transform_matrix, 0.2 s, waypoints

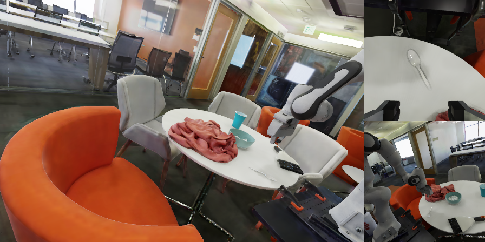R 390 -16 194, 0 0 -100, -8 100 0, 49. Camera -51 918 493, 73 -58 -36, -49 -82 31
matrix: -0.997 -0.083 -0.005 0.390 -0.083 0.997 -0.001 -0.016 0.005 -0.001 -1.000 0.194; gripper: 0.049

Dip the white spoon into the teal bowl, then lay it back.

matrix: -0.893 -0.450 0.000 0.398 -0.450 0.893 0.000 -0.019 0.000 0.000 -1.000 0.123; gripper: 0.041
